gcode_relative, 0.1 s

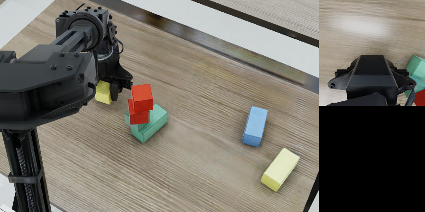R 323 163 35, 2 2 -100, 15 -99 -1, 28. Camera -12 -136 589, 51 29 -81, 50 -87 0

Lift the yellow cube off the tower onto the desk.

G91 G1 X0.0 Y0.0 Z-3.2 A0.0 B0.0 C0.0 S0.0
